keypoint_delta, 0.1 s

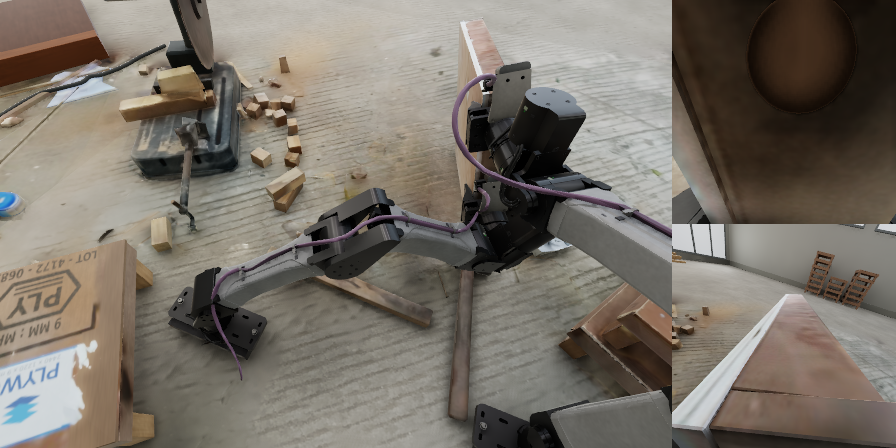R 277 351 502, 7 12 99, 97 -24 -4, 47. L 320 537 469, 2 7 100, 97 -24 -1, 48. Camera 701, 0 82 57, 100 -1 0

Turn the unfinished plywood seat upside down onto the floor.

R497488504532476499444499504 L496487513442510501526488497
